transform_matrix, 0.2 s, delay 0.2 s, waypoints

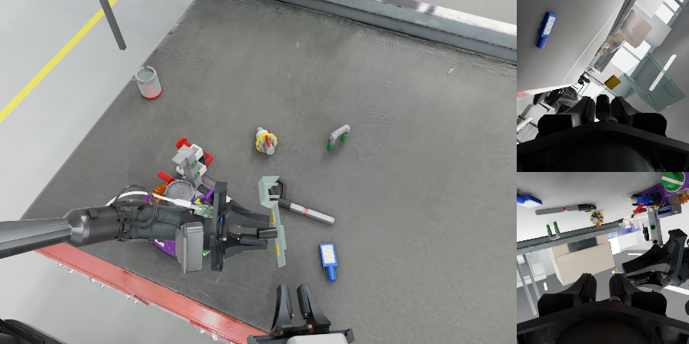R 267 -206 145, 88 45 -13, -41 88 24, 14. L 337 -125 175, 27 -96 -4, 59 13 80, 18. Camera 131 -195 760, 46 17 -87, 35 -94 0
right matrix: -0.216 -0.413 0.885 0.267 0.157 0.880 0.449 -0.206 -0.964 0.236 -0.126 0.145; gripper: 0.014
left matrix: 0.761 0.588 0.273 0.337 0.244 0.130 -0.961 -0.125 -0.601 0.798 -0.044 0.175; gripper: 0.018

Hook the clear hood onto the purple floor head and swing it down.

right matrix: -0.217 -0.419 0.881 0.270 0.147 0.879 0.454 -0.211 -0.965 0.228 -0.129 0.147; gripper: 0.015
left matrix: 0.722 0.553 0.415 0.337 0.367 0.203 -0.908 -0.084 -0.586 0.808 -0.056 0.208; gripper: 0.000
